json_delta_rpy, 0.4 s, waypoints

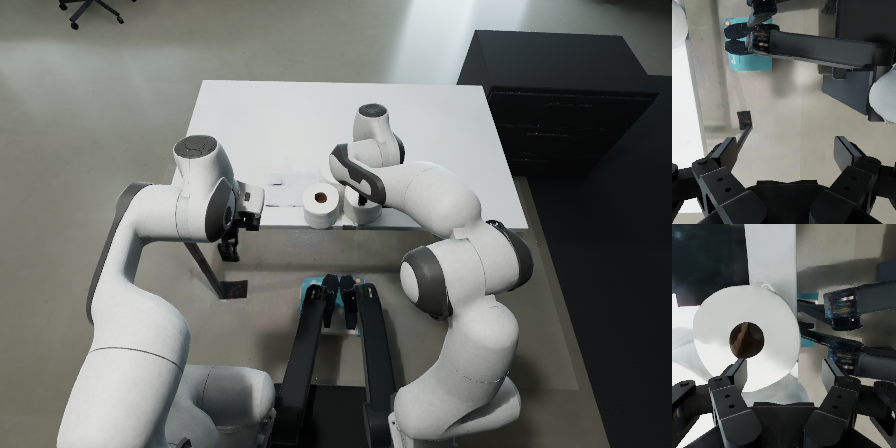R 610 -67 160, -1 0 -100, -100 0 1, 66. L 330 243 313, 1 -1 -100, -100 0 -1, 85. Camera -109 13 1096, 54 0 -84, 3 -100 2

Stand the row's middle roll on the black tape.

{"right": {"position": {"x": 0.3, "y": -12.9, "z": -79.1}, "rotation": {"roll": 0.0, "pitch": -0.2, "yaw": -0.2}}}
